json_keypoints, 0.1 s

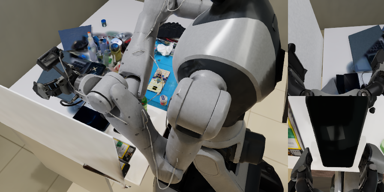R 241 144 26, -1 2 -100, 7 -100 -2, 90. L 479 249 339, 97 -5 -23, -5 -100 0, 121. Camera -18 567 868, 27 -56 -78, -90 -44 0
{"right": {"points": [241.2, 142.1, 146.4, 236.7, 199.1, 27.4, 244.4, 89.4, 25.4]}, "left": {"points": [361.9, 254.9, 365.9, 474.9, 178.5, 338.6, 482.4, 318.9, 338.9]}}

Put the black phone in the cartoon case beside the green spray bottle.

{"right": {"points": [242.6, 146.3, 168.0, 238.8, 204.3, 49.2, 246.6, 93.3, 46.9]}, "left": {"points": [362.0, 254.9, 366.0, 474.9, 178.6, 338.4, 482.4, 319.0, 338.8]}}
